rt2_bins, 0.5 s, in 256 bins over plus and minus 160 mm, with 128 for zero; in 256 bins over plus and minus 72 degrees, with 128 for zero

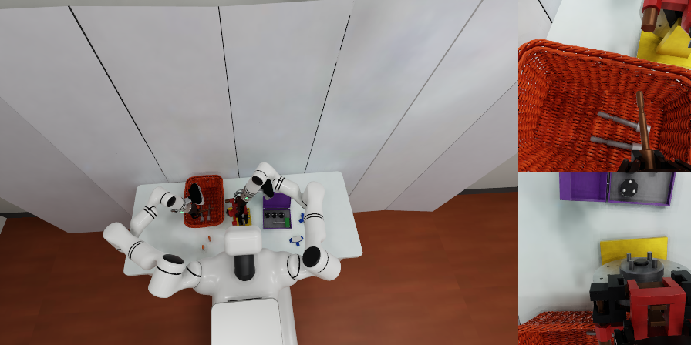R 344 37 178, -2 35 -94, -100 -8 0, 54. L 362 238 117, 18 -21 -96, -95 -30 -11, 16. Camera -178 -34 1420, 50 -3 -87, -7 -100 0

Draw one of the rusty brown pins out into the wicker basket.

0 128 128 128 128 128 128 199 213 126 85 139 116 148 253
